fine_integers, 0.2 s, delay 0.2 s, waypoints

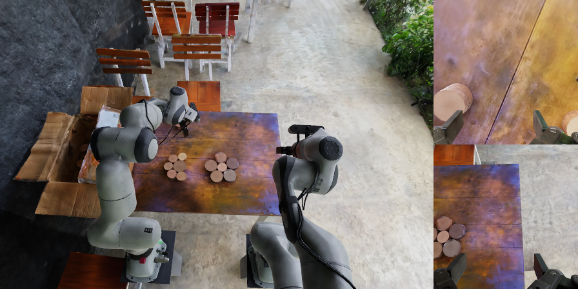R 350 -345 385, 46 -1 -89, 0 -100 1, 87. L 638 179 76, 2 3 -100, -92 -40 -3, 88. Camera -149 -35 1277, 50 1 -86, 4 -100 1
34980,-34470,38517,30469,1,7365,8750,63819,17890,7591,-25985,17084,24,8780

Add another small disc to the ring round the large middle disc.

34980,-34467,38518,30469,3,7365,8770,67109,21572,5897,-28799,12516,52,8774
